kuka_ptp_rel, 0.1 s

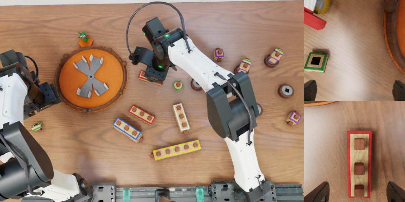R joints 32 134 110 -57 -10 -39, 409 25 63, 7 23 -97, 95 -33 -1, 57. L joints 22 98 68 -57 -3 -5, 278 384 97, 2 7 -100, 49 -87 -5, 76. Camera 23 33 887, 32 0 -95, -1 -100 0

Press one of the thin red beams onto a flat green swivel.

R: PTP_REL {A1 -0.02, A2 0.09, A3 0.22, A4 -0.02, A5 0.08, A6 0.19}
R: GRIP(57.9)
L: PTP_REL {A1 3.97, A2 -0.54, A3 -2.01, A4 1.49, A5 0.68, A6 3.63}
L: GRIP(75.9)
